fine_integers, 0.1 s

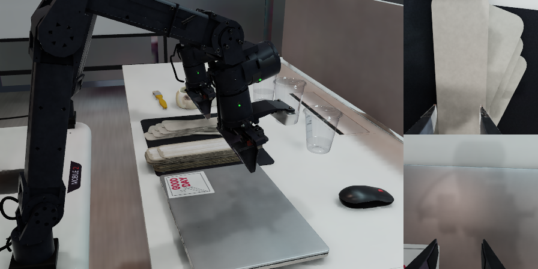R 376 -216 107, 24 1 -97, 9 -100 1, 41. L 389 202 49, 23 3 -97, 13 -99 0, 41. Camera 143 -899 475, 19 90 -40, 98 -21 0
37560,-21639,10699,-31115,-1395,-3806,4058,38882,20202,4877,-30958,-2074,-3703,4078

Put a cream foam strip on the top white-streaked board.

37555,-21652,10710,-31115,-1395,-3806,3963,38840,20107,3951,-30922,-1974,-3775,4044
